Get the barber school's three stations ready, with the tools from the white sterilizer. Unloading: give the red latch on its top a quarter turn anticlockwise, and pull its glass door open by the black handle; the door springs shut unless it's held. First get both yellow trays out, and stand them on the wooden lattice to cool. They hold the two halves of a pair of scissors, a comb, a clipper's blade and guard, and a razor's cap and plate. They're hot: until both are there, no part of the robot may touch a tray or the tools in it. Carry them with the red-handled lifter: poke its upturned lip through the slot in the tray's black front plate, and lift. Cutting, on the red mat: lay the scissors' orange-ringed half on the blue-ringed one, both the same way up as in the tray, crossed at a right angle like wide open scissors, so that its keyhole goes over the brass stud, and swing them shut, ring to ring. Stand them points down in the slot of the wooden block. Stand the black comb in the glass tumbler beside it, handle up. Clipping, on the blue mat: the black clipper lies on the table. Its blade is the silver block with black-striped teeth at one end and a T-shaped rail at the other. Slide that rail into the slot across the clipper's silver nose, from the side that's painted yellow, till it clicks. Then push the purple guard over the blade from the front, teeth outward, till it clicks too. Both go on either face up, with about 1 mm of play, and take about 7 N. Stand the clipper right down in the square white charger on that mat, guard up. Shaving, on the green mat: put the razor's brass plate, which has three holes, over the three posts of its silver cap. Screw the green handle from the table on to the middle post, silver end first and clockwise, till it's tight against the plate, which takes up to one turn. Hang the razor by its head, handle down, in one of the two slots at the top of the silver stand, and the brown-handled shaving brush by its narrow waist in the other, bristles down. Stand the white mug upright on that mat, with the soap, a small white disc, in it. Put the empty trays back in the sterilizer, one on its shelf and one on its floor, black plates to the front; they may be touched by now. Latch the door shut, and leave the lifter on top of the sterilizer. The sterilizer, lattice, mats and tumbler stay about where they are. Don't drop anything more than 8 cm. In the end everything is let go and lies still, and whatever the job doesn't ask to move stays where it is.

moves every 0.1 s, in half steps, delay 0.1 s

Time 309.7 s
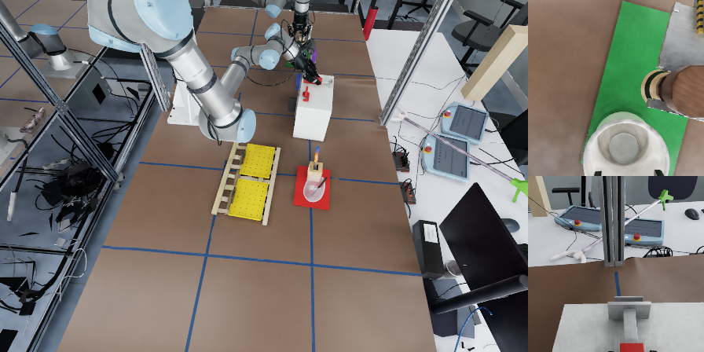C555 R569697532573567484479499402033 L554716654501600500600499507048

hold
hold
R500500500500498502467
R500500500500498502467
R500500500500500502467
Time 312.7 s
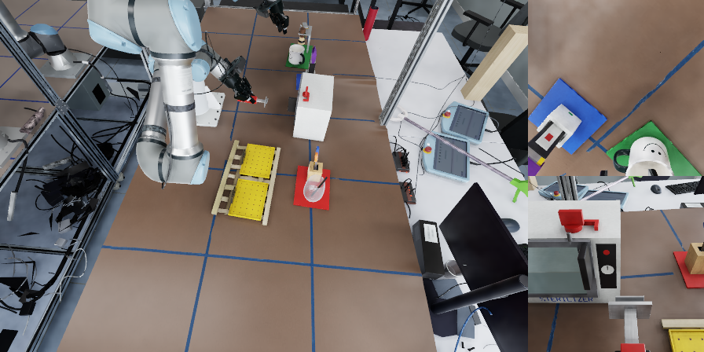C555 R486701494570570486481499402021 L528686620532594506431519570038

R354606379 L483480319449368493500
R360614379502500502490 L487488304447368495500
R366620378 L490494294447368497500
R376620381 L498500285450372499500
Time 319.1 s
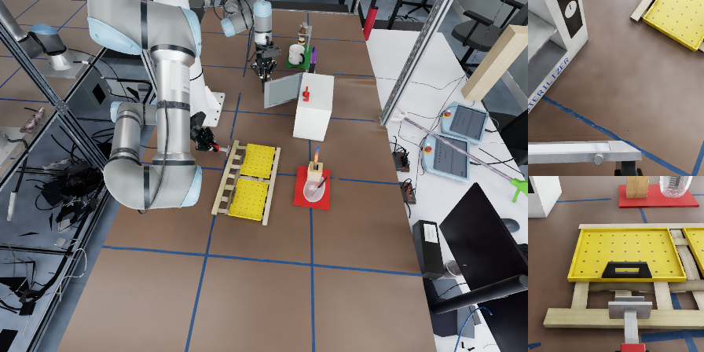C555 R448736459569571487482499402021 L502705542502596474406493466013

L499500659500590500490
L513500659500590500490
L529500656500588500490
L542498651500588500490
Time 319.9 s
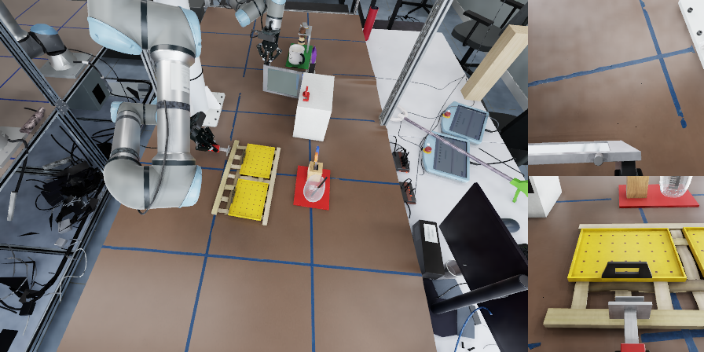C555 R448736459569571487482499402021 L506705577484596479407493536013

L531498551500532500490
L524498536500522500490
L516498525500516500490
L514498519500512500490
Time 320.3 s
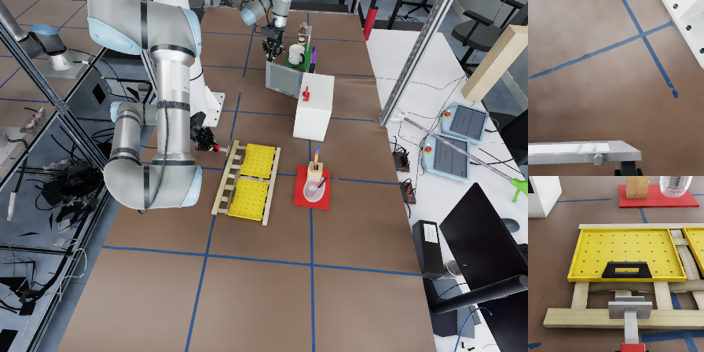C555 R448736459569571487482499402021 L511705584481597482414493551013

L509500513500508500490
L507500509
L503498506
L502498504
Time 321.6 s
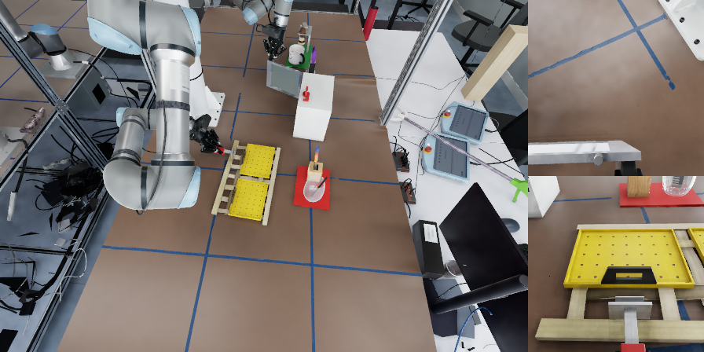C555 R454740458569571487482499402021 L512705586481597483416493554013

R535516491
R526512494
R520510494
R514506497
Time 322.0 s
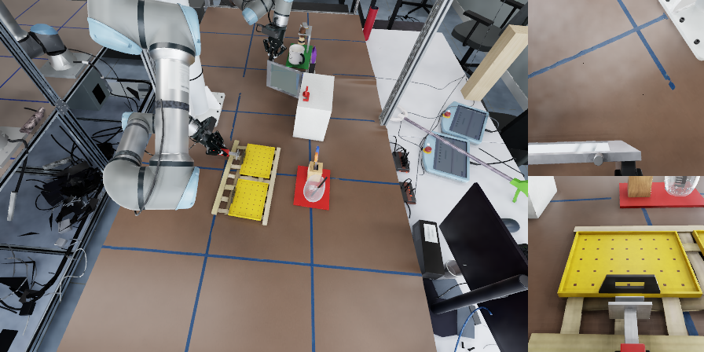C555 R459742457569571487482499402021 L512705586481597483416493554013

R510504497
R506502499
hold
hold
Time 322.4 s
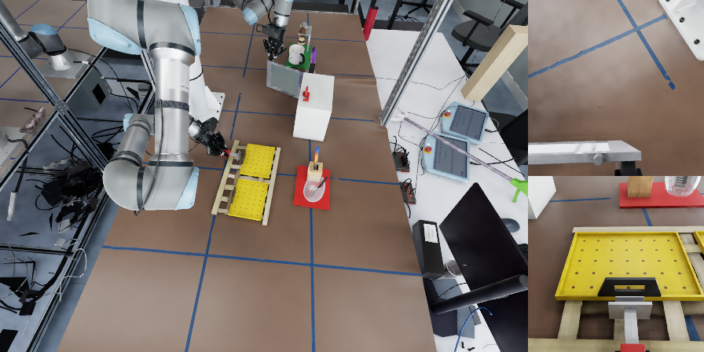C555 R460742457569571487482499402021 L512705586481597483416493554013

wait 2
R508500497
R514500497502502502490
R520500494
R526500494
R524500494
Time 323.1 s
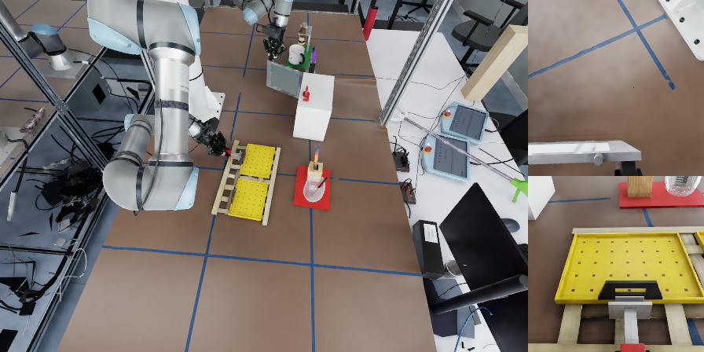C555 R462742457568572487481500402021 L512705586481597483416493554013

R522500494
R518500494
R516500495
R512502495
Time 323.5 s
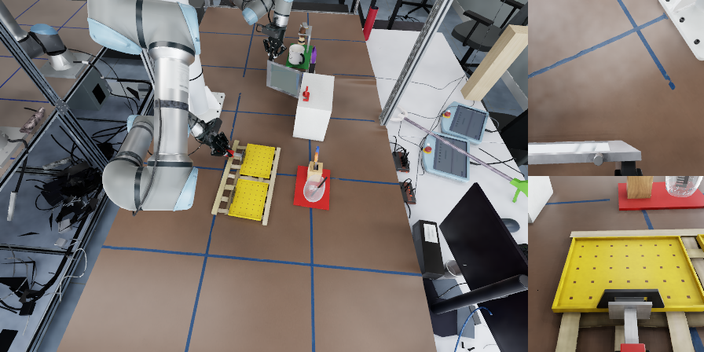C555 R464742456568572487481500402021 L512705586481597483416493554013

R508502495
R506500497
R504500498
hold
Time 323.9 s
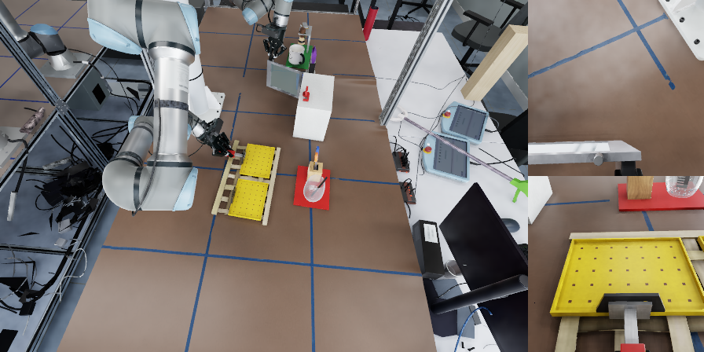C555 R465743456568572487481500402021 L512705586481597483416493554013

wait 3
R500496498
R500490498
R500488498498500496490
R500484500497500492490
R500488500497500486490
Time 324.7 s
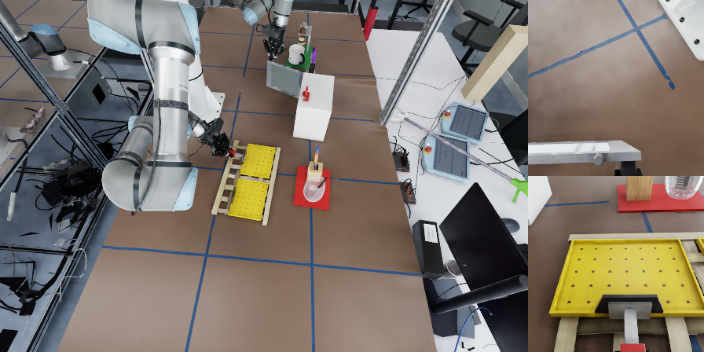C555 R466742455569571486481499402021 L512705586481597483416493554013

R500490502498500484490
R500486504498500482490
R500482504498500484490
R501462508499498488490
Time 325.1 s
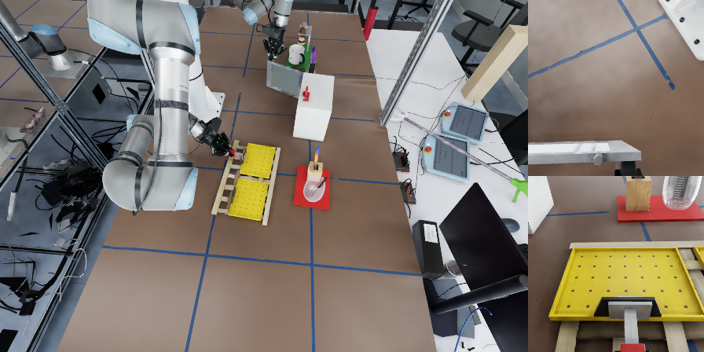C555 R466740455573567485481499402021 L512705586481597483416493554013

R503442514499498492490
R512442543500494496490
R523450570500490498490
R536466609500484498490
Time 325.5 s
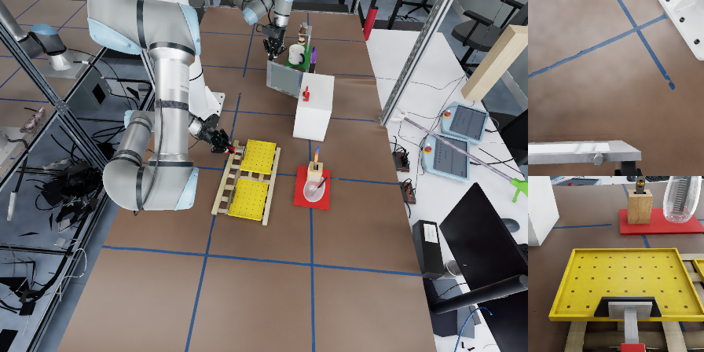C555 R466735457575564486482500402021 L512705586481597483416493554013

R549478640500478500490
R558486663502476500490
R563492677502474500490
R566494685502472500490
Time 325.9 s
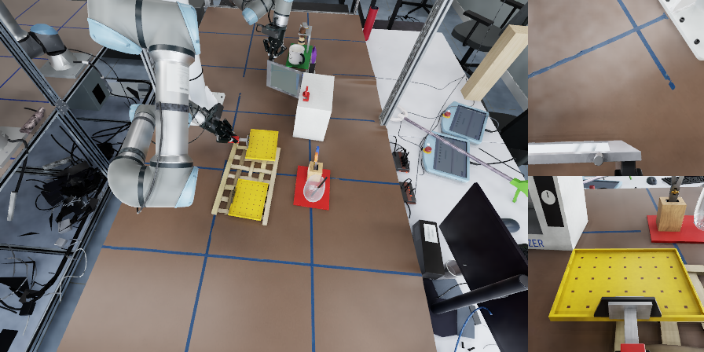C555 R471732472576564492490499401021 L512705586481597483416493554013

R566496689500472500490
R566496689500472500490
R566496689500472500490
R563496673500474500490
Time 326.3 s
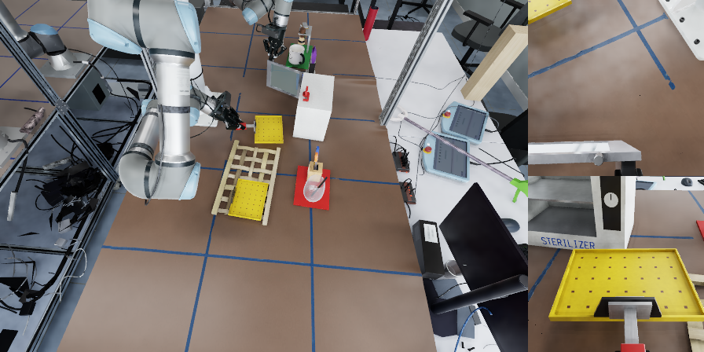C555 R479732494576565501501500400021 L512705586481597483416493554013

R557496659500476500490
R547496630500480500490
R538496607500484500490
R528496580502488500490
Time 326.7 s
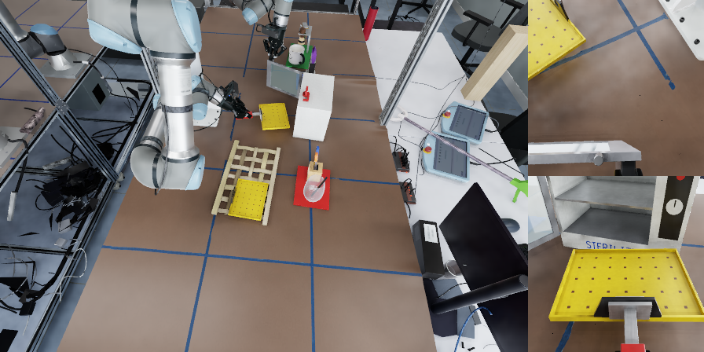C555 R486732513576565508511499401021 L512705586481597483416493554013

R522498560502490500490
R514498541502494500490
R509498529
R506498518
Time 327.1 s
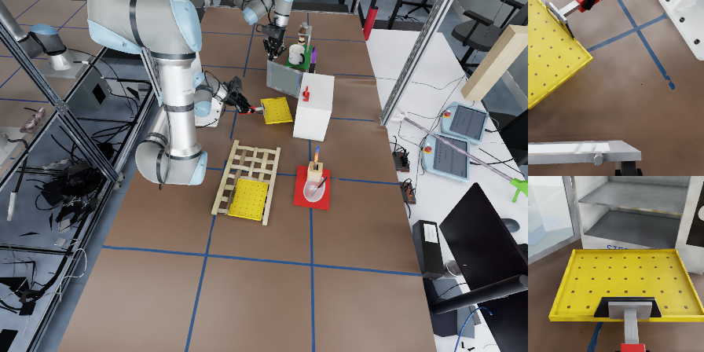C555 R489732521575565512516500401021 L512705586481597483416493554013

R503498512
R503498506
R500498504
hold
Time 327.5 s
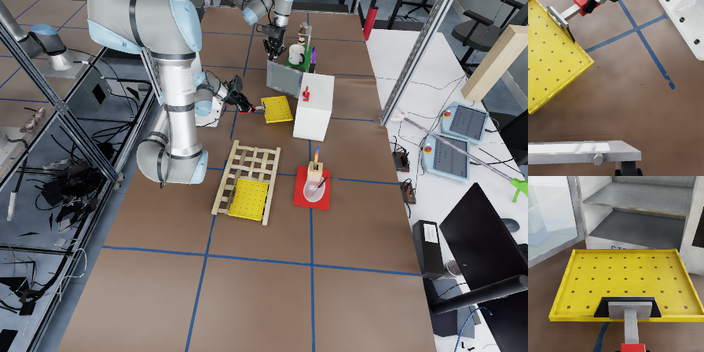C555 R489732523575565512516500401021 L512705586481597483416493554013

hold
R514498499
R528498495498498502490
R550498501498504502490
R569496508498510504490
R582494520500520504490
R589494532500528504490
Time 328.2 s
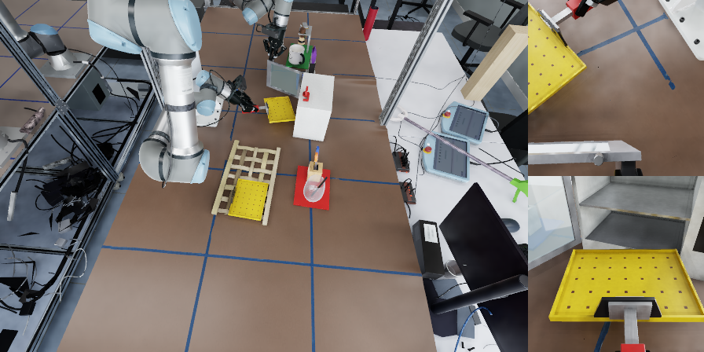C555 R494732523575565511515500401021 L512705586481597483416493554013

R592492539502532504490
R595492543504536504490
R596492537504532504490
R599492529506530503490
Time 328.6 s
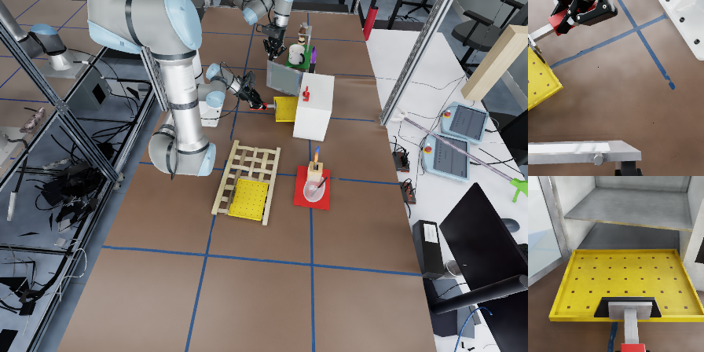C555 R505731527575567502503501400021 L512705586481597483416493554013

R602494520504524502490
R606494512504520502490
R605500508502518498490
R605502506500518498490
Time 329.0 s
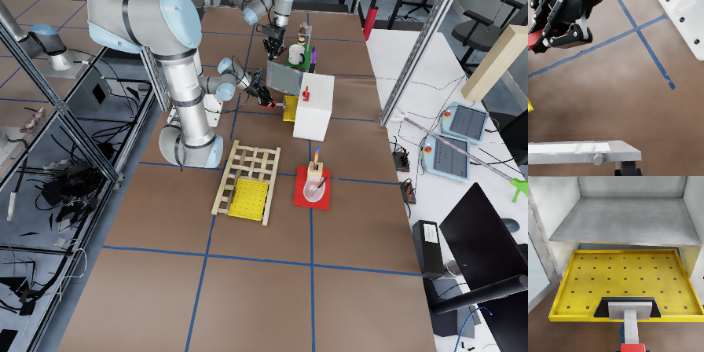C555 R517730530574567496492502400021 L512705586481597483416493554013

R593508505498518496490
R581510504496516496490
R569514504494514497490
R558514502494512497490
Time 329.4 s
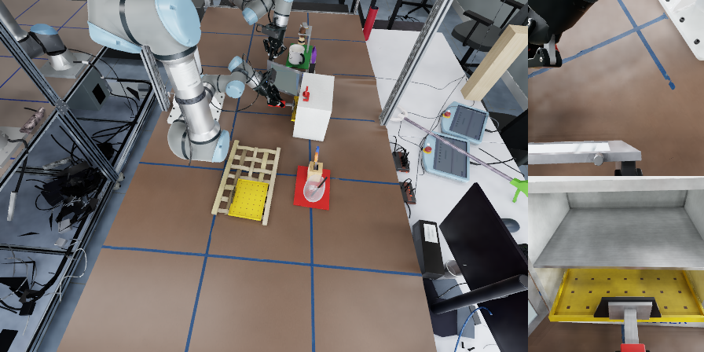C555 R528731530574566490485502401021 L512705586481597483416493554013

R542518502496508498490
R530520503496506500490
R518518502498504504490
R510514503501502508490
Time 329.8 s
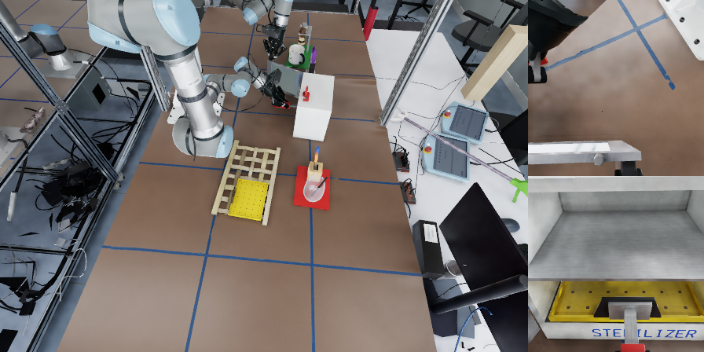C555 R534734530574566485481499402021 L512705586481597483416493554013

R504510504503502510490
R502508504503500512490
R500506504503500510490
R500504504503500510490
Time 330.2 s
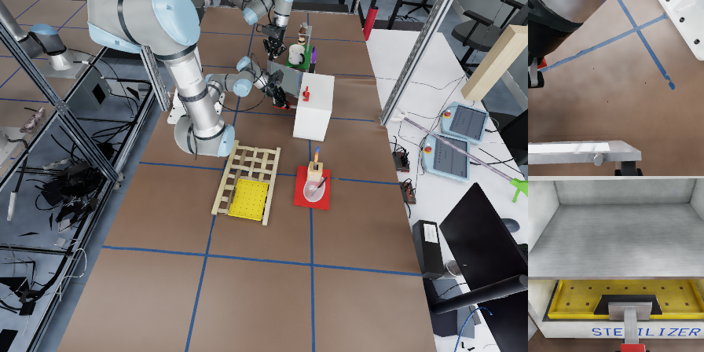C555 R535735531571568485480499402021 L512705586481597483416493554013

R498502502503498506490
R496500502
R490500501500494504490
R484500500500492502490
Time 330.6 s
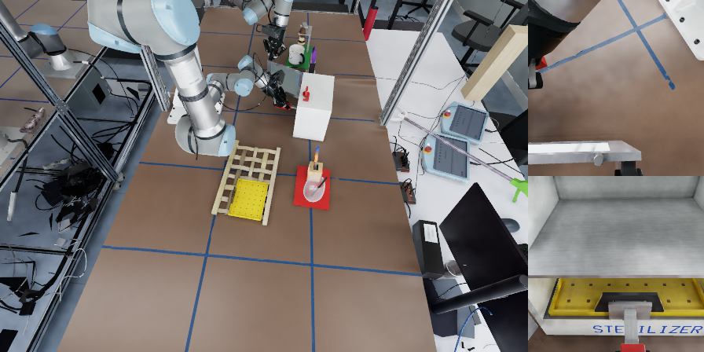C555 R535736531570571486481500402021 L512705586481597483416493554013

R478500500500490502490
R472498501500488502490
R474498500500488500490
R478498500500490500490
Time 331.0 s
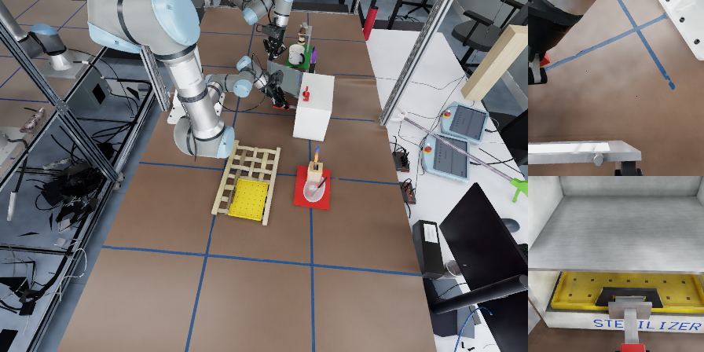C555 R533735531569571489484500401021 L512705586481597483416493554013

R486498501500494500490
R490498501
R494500501
R496500500
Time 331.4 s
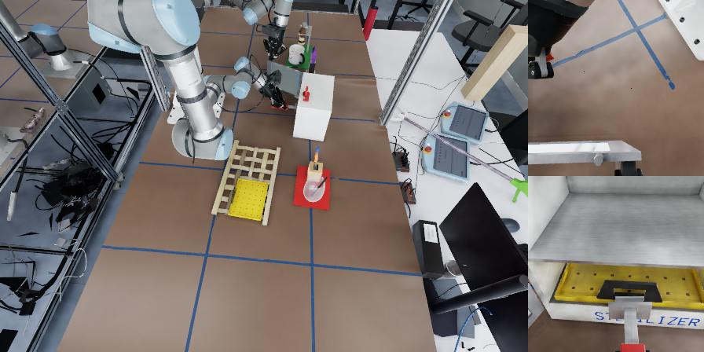C555 R531735531570571491487499401021 L512705586481597483416493554013

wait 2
R484492502500496500490
R470486501500492502490
R448480477502484504490
R429476452504476504490
R413478408509468505490
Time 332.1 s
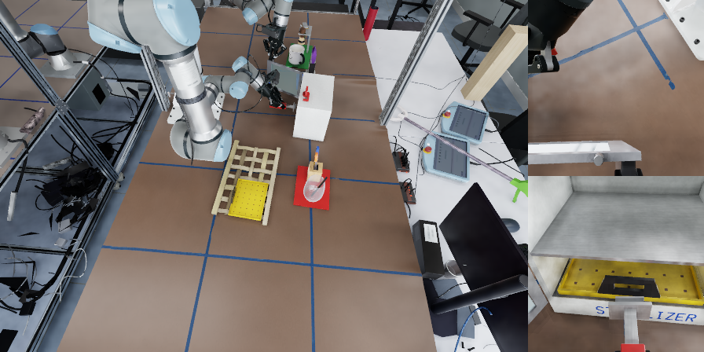C555 R528734530569572493491500400021 L512705586481597483416493554013

R402480373513462505490
R393484345515460505490
R385484328516458504490
R380488318515462505490
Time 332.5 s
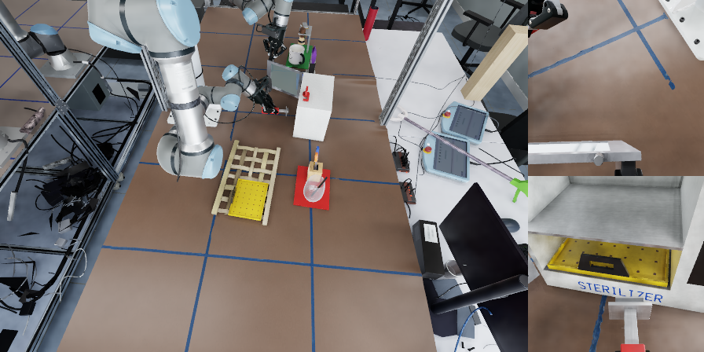C555 R517732516568573506505504400021 L512705586481597483416493554013

R378490315514466503490
R376492313510472503490
R376494311508478503490
R374498311506486501490
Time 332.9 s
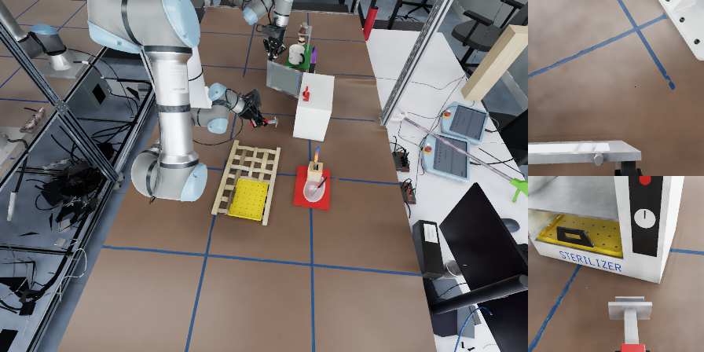C555 R502732494565573520519510402021 L512705586481597483416493554013

R376500311504494502490
R374502311502502500490
R376504311500508500490
R374506311496516500490
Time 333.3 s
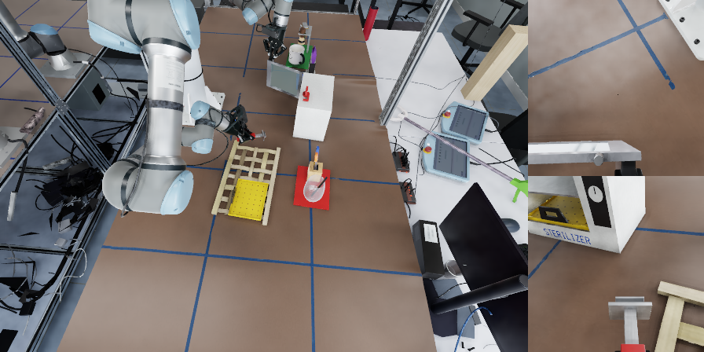C555 R487732472564573524523512403021 L512705586481597483416493554013

R374508311494520499490
R376508313492528499490
R376510315492532497490
R383512326490534497490
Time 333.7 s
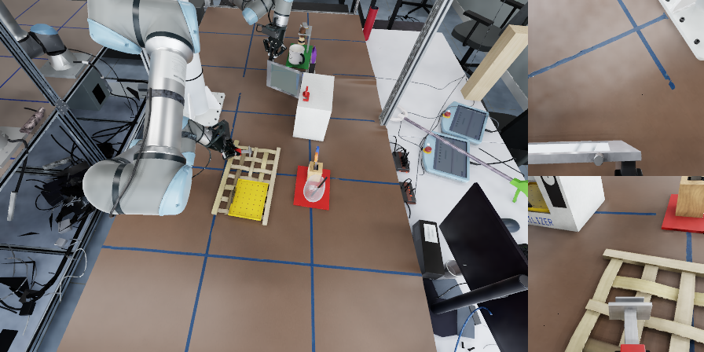C555 R469734446565574515513509401021 L512705586481597483416493554013

R390512338490534497490
R397512351489532495490
R402512359489532495490
R409512366491532495490
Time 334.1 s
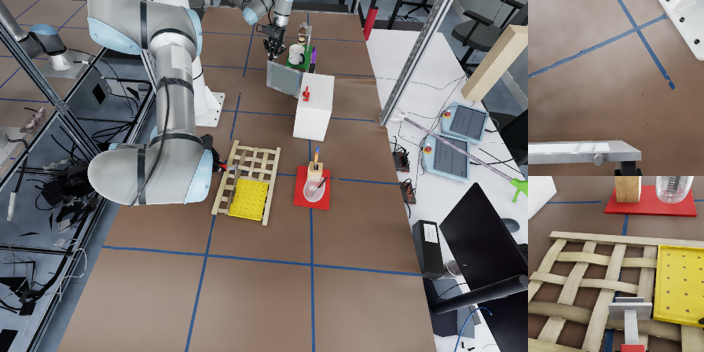C555 R455736426567574502498504400021 L512705586481597483416493554013

R411514368491532495490
R445518385491528495490
R476524398494524497490
R507524427494516497490
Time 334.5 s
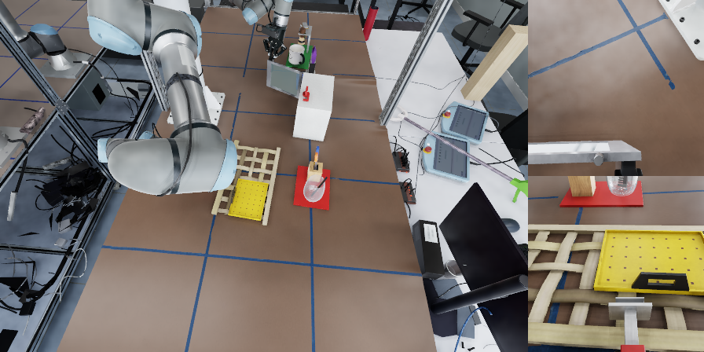C555 R446738413568573492487501401021 L512705586481597483416493554013

R525524449496510498490
R529520467498506498490
R526516481
R521512490
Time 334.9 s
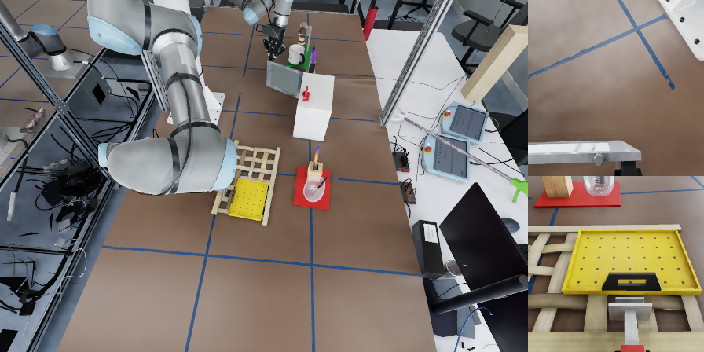C555 R449741406568572487482499402021 L512705586481597483416493554013

R519510492
R514508495
R510506497
R506504497
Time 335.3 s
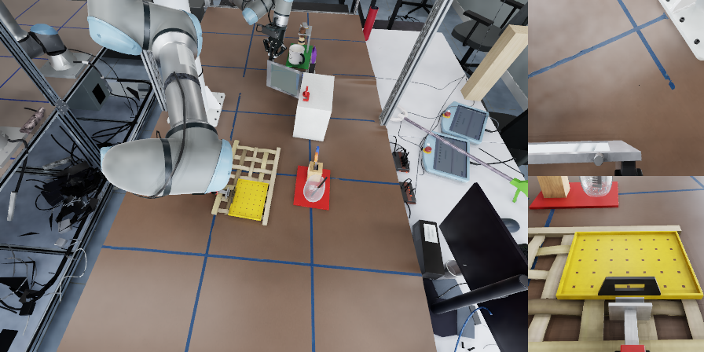C555 R450742405568572487481499402021 L512705586481597483416493554013

hold
hold
hold
hold
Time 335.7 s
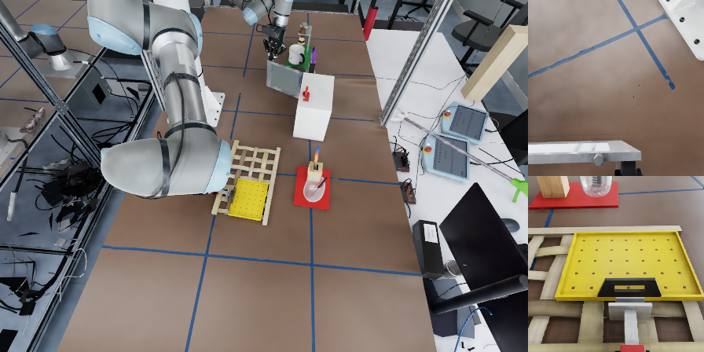C555 R451742405568572486481499402021 L512705586481597483416493554013

R506500497
R514500497500500498490
R520500496
R526500496
R526500496
R524500496
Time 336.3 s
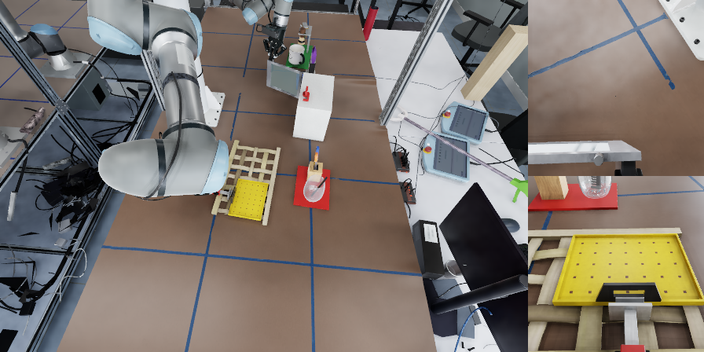C555 R453742404568572486481499402021 L512705586481597483416493554013

R520500496
R518500498
R512500499
R508500499
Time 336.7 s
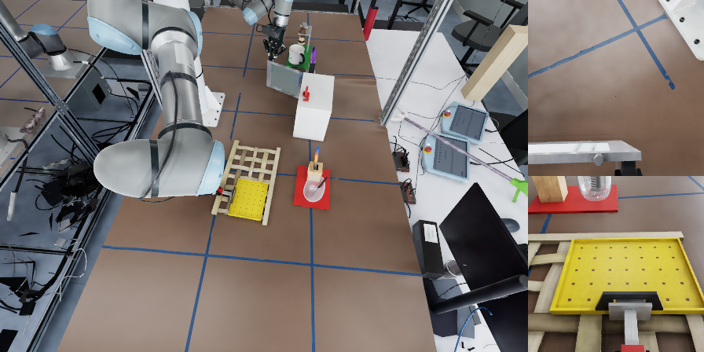C555 R456742404569571486481500402021 L512705586481597483416493554013

R504500500
hold
hold
hold
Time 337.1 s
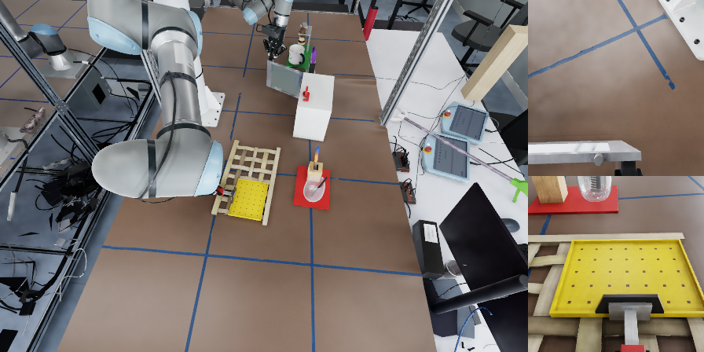C555 R456742404569571486481500402021 L512705586481597483416493554013

R500494500
R500490500
R500486500500500496490
R500484500497500492490
R500488500497500488490
R500490500496500484490
R500488502496500482490
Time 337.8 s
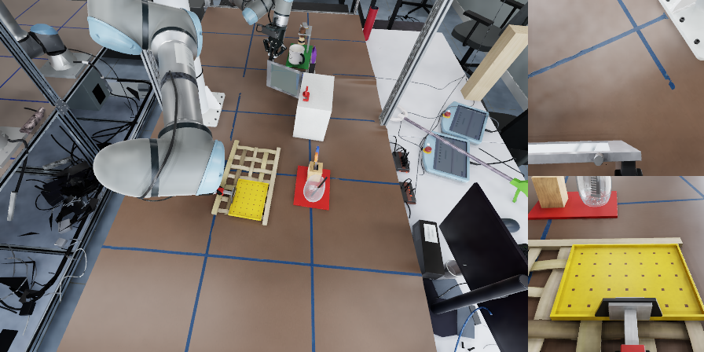C555 R456741403571569486481499402021 L512705586481597483416493554013

R500486504498500482490
R501466506499498486490
R501446508499498492490
R507440535
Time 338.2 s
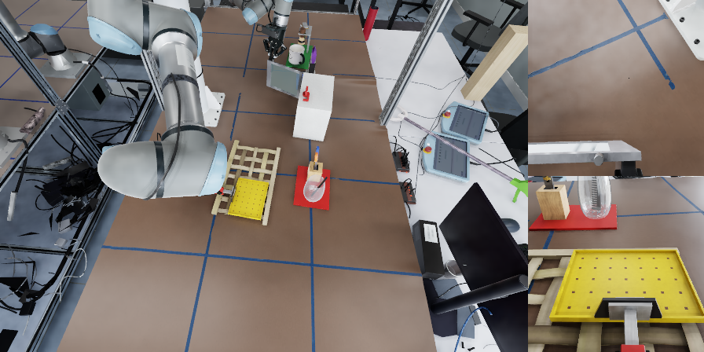C555 R456738404575564485481499402021 L512705586481597483416493554013

R516442559500496498490
R526452600500494498490
R535464631500490500490
R539470657500488500490
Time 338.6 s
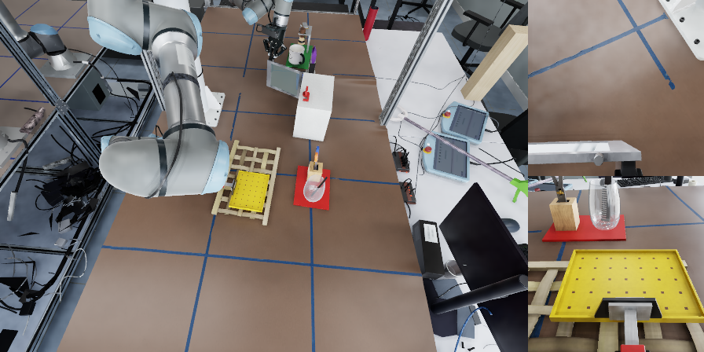C555 R458732412576563486483499402021 L512705586481597483416493554013

R545476675502488500490
R547476682502488500490
R550476686502488500490
R550474688500486500490
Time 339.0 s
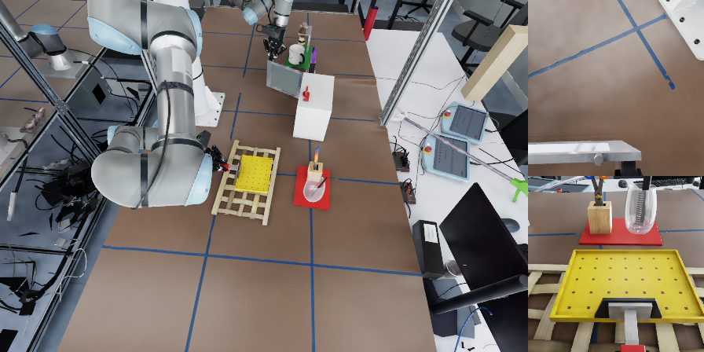C555 R462730429576564489487499401021 L512705586481597483416493554013

R552474688500486500490
R552472686500486500490
R552472686500486500490
R552470686500484500490
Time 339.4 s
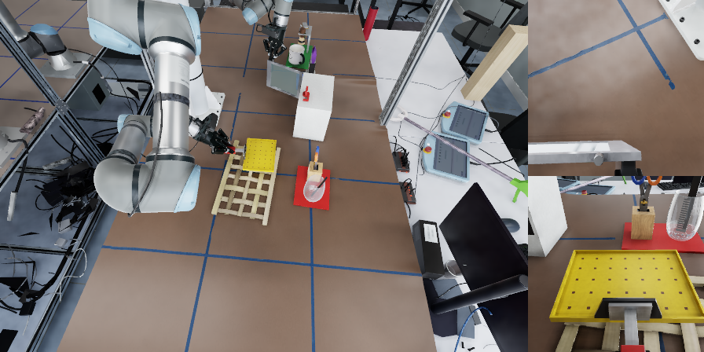C555 R468727452577564494492499400021 L512705586481597483416493554013

R552470686500484500490
R552468686500484500490
R554468686500484500490
R554464686500484500490
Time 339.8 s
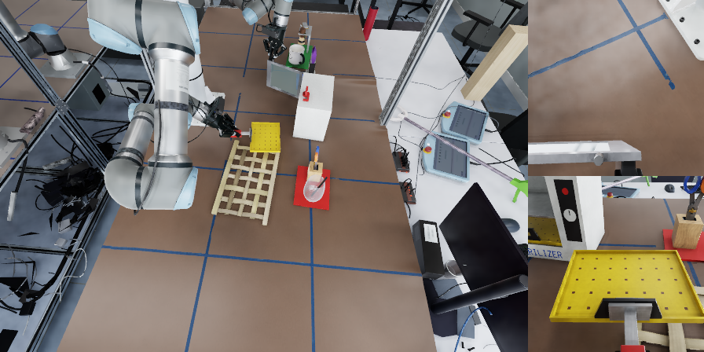C555 R474724474577564499499499400021 L512705586481597483416493554013

R554464684500482500490
R555460682500482500490
R555458680500480500490
R552460664500482500490
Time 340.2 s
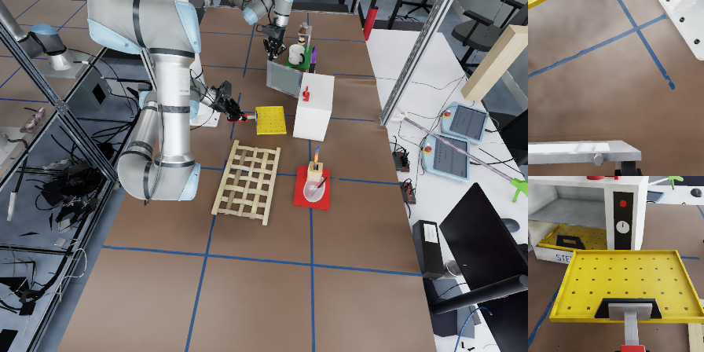C555 R481720496577564504506499400021 L512705586481597483416493554013

R546462648500484500490
R537468619500486500490
R531472595500488500490
R523480570502492500490
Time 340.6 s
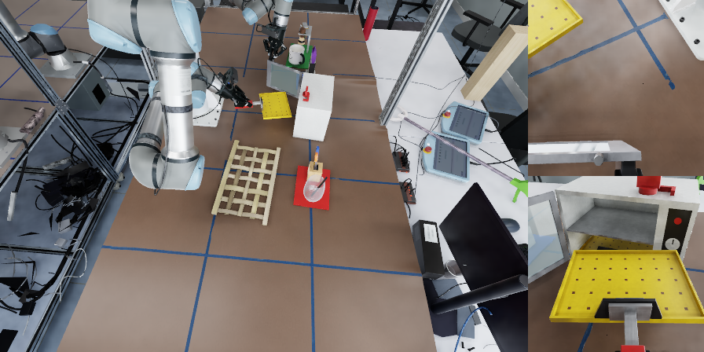C555 R486715514576564509513499401021 L512705586481597483416493554013

R517484553502494500490
R512490537
R508492525
R504496516
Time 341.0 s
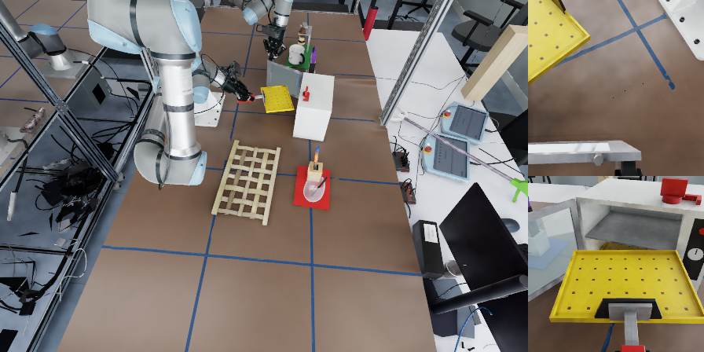C555 R489713522576564512516500401021 L512705586481597483416493554013

R503498508
R500498504
hold
hold
